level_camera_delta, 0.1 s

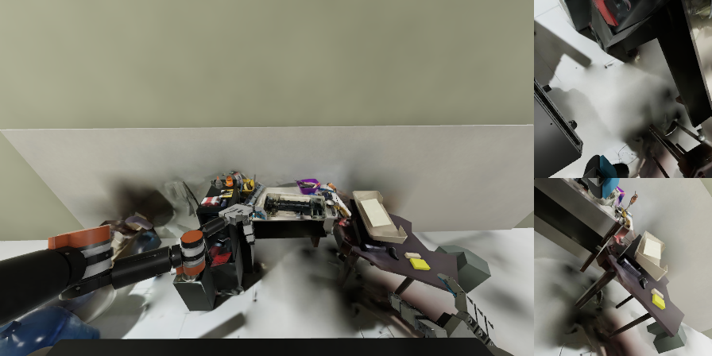R 471 589 231, -3 64 77, -100 -3 -1, 142, tips -102 -34 150, -164 -200 127, -135 -219 125, -105 -237 123. L -73 582 488, 11 97 -23, 1 23 97, 144, tips -104 36 147, -156 203 128, -127 222 126, -94 234 127. Base. Camera 754, 0 50 87, 100 0 0

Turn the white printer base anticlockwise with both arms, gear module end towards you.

R500500500 L482511506501494506501t499500500i499501499m500500500r500500500 B500500500
